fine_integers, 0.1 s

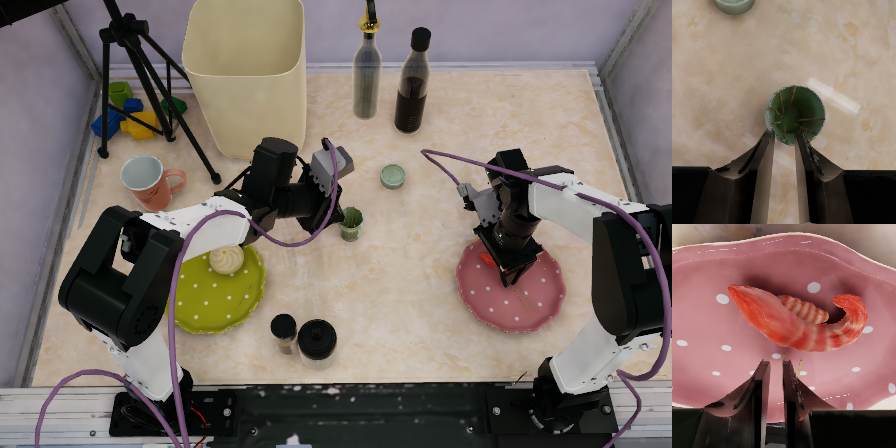R 231 -270 27, -2 0 -100, 42 -91 -1, 8. L 339 35 82, 37 -76 -54, -86 -50 11, 13. Camera -159 30 953, 48 1 -88, -1 -100 -1
23146,-26963,2701,-30624,-6693,249,772,33924,3515,8201,20753,-11114,10395,1321

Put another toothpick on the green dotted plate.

23146,-26963,2701,-30624,-6693,249,668,33924,3515,8201,20753,-11114,10395,0
